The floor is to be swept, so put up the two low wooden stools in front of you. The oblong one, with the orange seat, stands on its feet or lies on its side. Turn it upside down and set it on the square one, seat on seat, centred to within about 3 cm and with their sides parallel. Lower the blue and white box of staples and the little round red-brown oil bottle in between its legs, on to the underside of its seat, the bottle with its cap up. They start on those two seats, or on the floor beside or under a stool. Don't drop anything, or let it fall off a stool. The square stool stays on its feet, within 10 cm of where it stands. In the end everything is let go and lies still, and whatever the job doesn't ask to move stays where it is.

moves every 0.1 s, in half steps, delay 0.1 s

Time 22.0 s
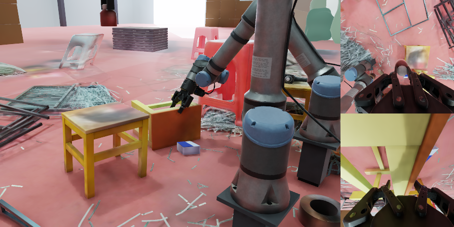C519 R507619598452582469549496413078 L454495472500600500439500579032

hold
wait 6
R509480508
R517460517501500499500
R512428538508500491500
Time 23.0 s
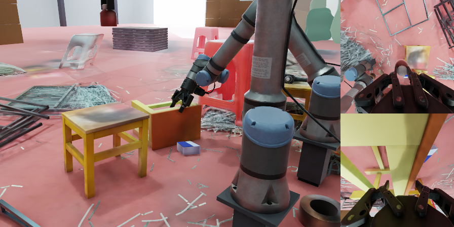C519 R507617598452582469549496413081 L454495472500600500439500579032

R498414552512500481500
R473404566520500471493
R459412563522498467493
R451414562523498466489
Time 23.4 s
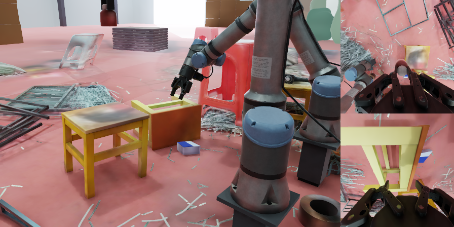C519 R506602608463590476549497413078 L454495472500600500439500579032

R452414564522498467495
R452418564520500466491
R452420564522500464495
R468450539514500477500
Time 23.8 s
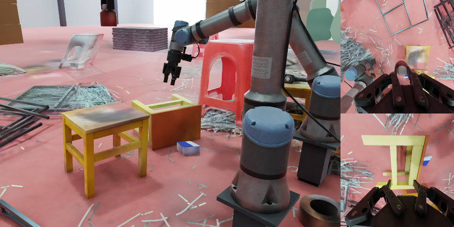C519 R498586619483598489549499413067 L454495472500600500439500579032

R488482516508500491500
R501508499
R500504500
hold
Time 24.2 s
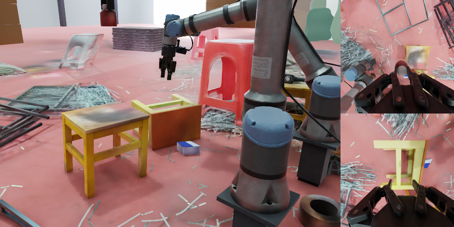C519 R495582623490599494549500413065 L454495472500600500439500579032

hold
hold
hold
R497558500502500493500
R499658501511498482500
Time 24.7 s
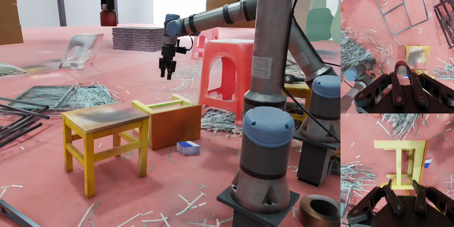C519 R495582623490599494549500413065 L454495472500600500439500579032

R503700497514498477500
R506634498509498484500
R503542497
hold
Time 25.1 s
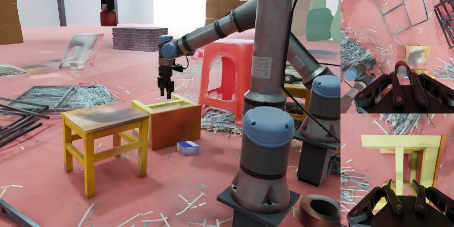C519 R495608623501600500550500413065 L454495472500600500439500579032

hold
hold
R500514503500500500494
R498526504500500500494
R500534506500500500495
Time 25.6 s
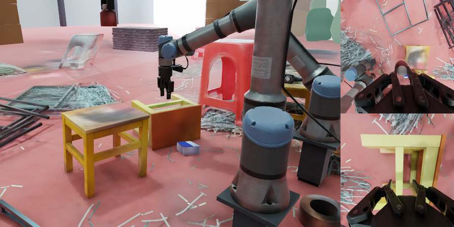C519 R495609623500600500550500413062 L454495472500600500439500579032

R501534504
R501534504
R500534506
R500534506
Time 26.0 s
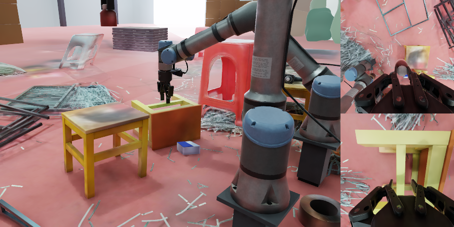C519 R495615624500600500550500413059 L454495472500600500439500579032

R500536506
R500524503
R501516501
R501508501
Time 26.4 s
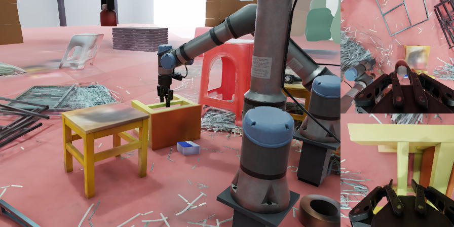C519 R494620624500600500550500413059 L454495472500600500439500579032

R501512501
R501516501
R500510500500500503460
R501506499500500503460
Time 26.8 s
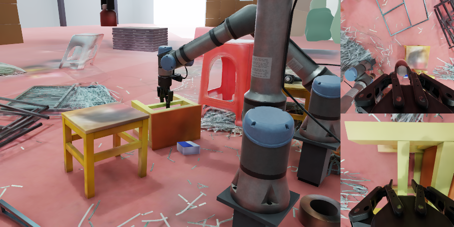C519 R494622624500600500550500413059 L454495472500600500439500579032

R503500500500500500460
R501496501500500500460
R500496503500500500471
R497496503501500501471
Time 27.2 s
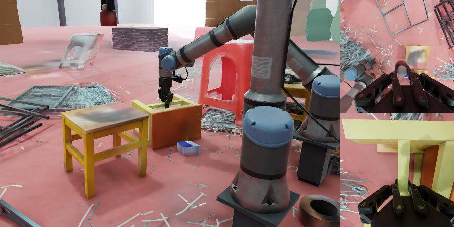C519 R495622624500600500550500413029 L454495472500600500439500579032

R499496501500500500471
hold
hold
hold
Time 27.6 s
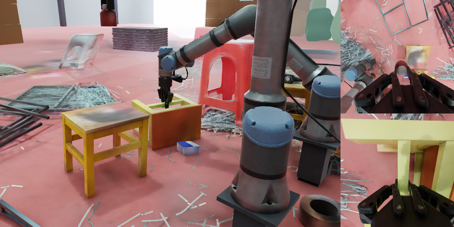C519 R495622624500600500550500413029 L454495472500600500439500579032

hold
R500496497501500501490
R503494495505500503490
R508488488510500505490
R510486481511500506490
R513476475515500508490
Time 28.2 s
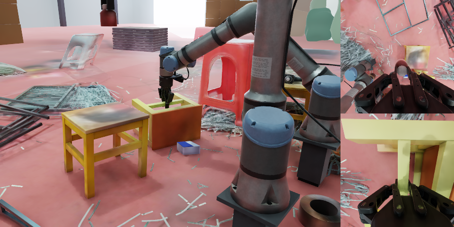C519 R496620623497600504550505414029 L454495472500600500439500579032

R514470474516498509490
R510448481521490511490
R505428490520484514490
R499404499522476515490
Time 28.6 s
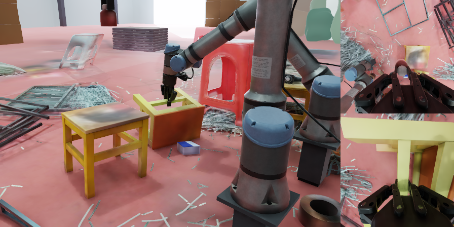C519 R498614620491599514552516416029 L454495472500600500439500579032

R499396499522474515490
R496386498524470518490
R495382497524468521490
R489384491521464521490
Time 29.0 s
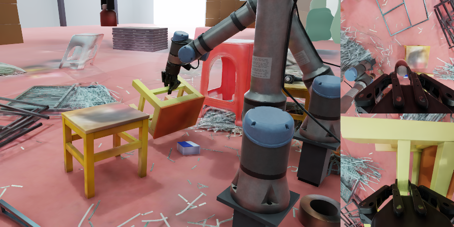C519 R497593619475593526563536432029 L454495472500600500439500579032

R485392484517462519490
R480406472512460516490
R475416466510458515490
R470428460508456512490
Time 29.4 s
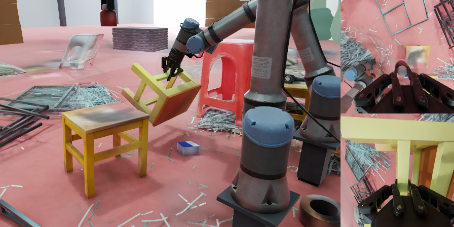C519 R494575615459588526573548452029 L454495472500600500439500579032

R467436457506454510490
R464438454504454510490
R464436454505454512490
R467436457502456511490
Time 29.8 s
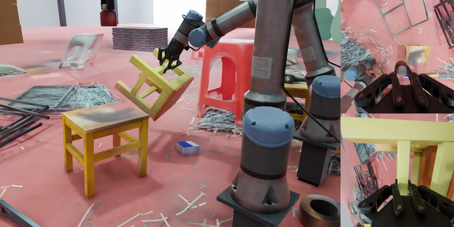C519 R489566608449584516580554473029 L454495472500600500439500579032

R469438456502456511490
R466436455501456510490
R467438454502454511490
R466436455501454510490
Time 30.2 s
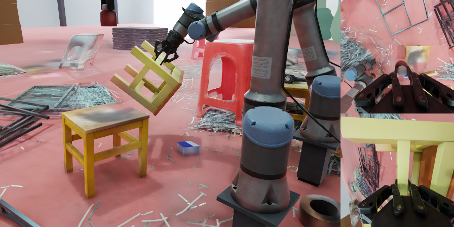C519 R483556600441581502581559496029 L454495472500600500439500579032

R469440456499456511490
R467440454498456510490
R467442454497456511490
R467442454498454510490
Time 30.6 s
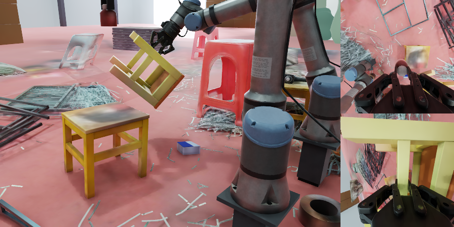C519 R477543591438576482573565521029 L454495472500600500439500579032

R467444454495454510490
R471448459497458508490
R472452463495464507490
R481462469497472505490
